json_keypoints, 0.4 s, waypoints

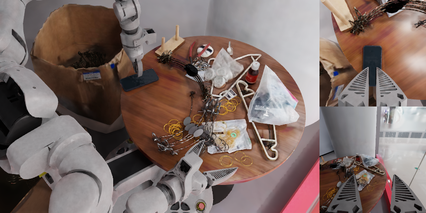R 369 -265 212, 93 -1 -36, 0 -100 2, 119. L 502 282 59, 5 -3 -100, -28 -96 1, 21. Camera -78 -486 1104, 40 44 -80, 73 -68 0
{"right": {"points": [256.8, -264.2, 254.7, 368.9, -195.9, 210.3, 369.0, -334.5, 213.7]}, "left": {"points": [495.8, 285.3, 179.0, 495.8, 262.7, 59.3, 507.2, 301.8, 58.9]}}

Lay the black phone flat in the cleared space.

{"left": {"points": [496.3, 284.2, 168.7, 488.1, 234.2, 48.9, 516.1, 330.7, 48.8]}}
